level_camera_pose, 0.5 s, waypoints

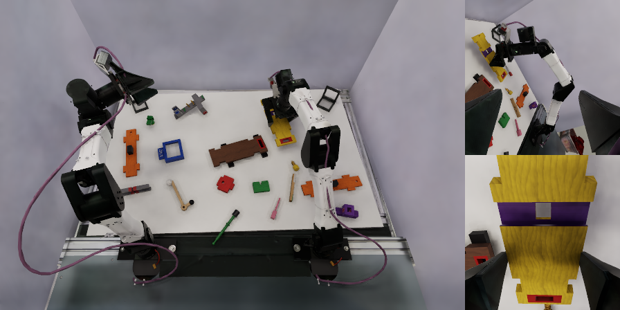R 194 886 700, -9 94 34, 96 0 27, 84. L -258 575 593, 82 -10 57, 19 -88 -43, 93. Camera 961, -1 86 51, 100 1 0
R548722425491594534596500527084 L435644398582490557519412457093

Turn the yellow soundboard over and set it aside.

R552730420492597522595501530043 L435644398582490557520412457094
